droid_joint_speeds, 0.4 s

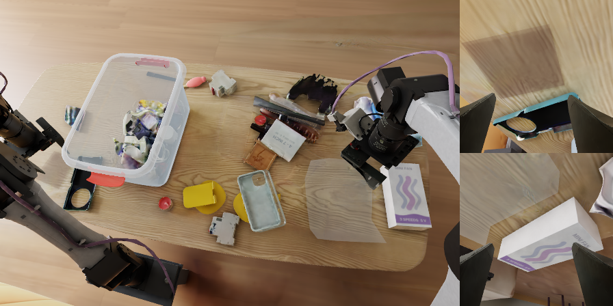R joints 17 120 100 -75 0 -39, 346 -228 79, -8 -2 -100, 82 -57 -5, 86. L joints 55 126 103 -62 -5 -8, 227 653 45, -3 12 -99, 89 -45 -8, 80. Camera 59 0 721, 38 19 -91, 23 -97 -11

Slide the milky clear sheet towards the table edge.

[0.23, 0.24, 0.11, 0.05, -0.01, -0.84, 0.00, 0.01, 0.15, -0.07, 0.20, -0.06, -0.32, 0.00]
